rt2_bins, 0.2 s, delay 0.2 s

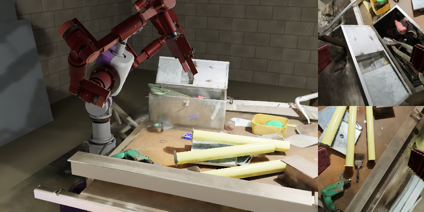R 523 -382 518, 46 4 -89, 37 -92 15, 92. L 403 402 539, 66 0 -75, -47 -78 -41, 92. Base. Head -12 49. Camera 587 -1886 904, -12 93 -34, 99 13 0

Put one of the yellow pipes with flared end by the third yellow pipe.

0 166 159 68 128 150 125 0 128 128 128 128 128 128 0 128 128 128 128 128
